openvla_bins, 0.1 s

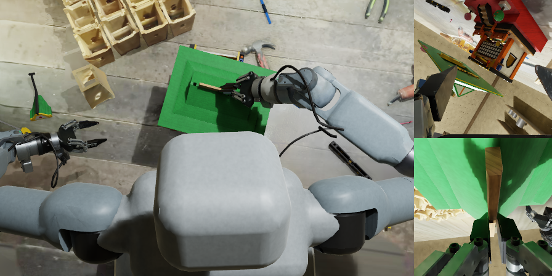R 39 -135 1238, -73 -6 68, -25 95 -18, 8. L -324 -20 1353, 89 -20 42, -44 -64 63, 79. Camera 1544, 0 -17 -99

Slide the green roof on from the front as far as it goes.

121 133 132 127 132 124 0 128 128 128 128 128 128 201
